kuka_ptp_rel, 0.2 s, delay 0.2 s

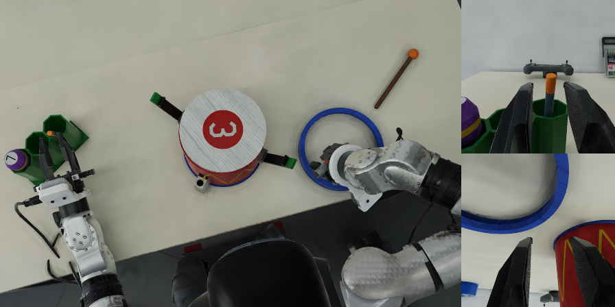R joints -74 -99 74 -38 -64 -45 23, 222 -168 87, 36 21 -91, -49 87 1, 30. L joints -9 29 2 18 -31 -31 -3, 356 279 121, 97 6 25, 6 -100 0, 25. Camera 86 30 932, 21 -5 -98, -24 -97 0

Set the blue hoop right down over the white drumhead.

R: PTP_REL {A1 1.08, A2 0.67, A3 0.69, A4 -0.19, A5 -1.20, A6 0.91, A7 -0.03}
R: GRIP(29.6)
L: GRIP(25.8)
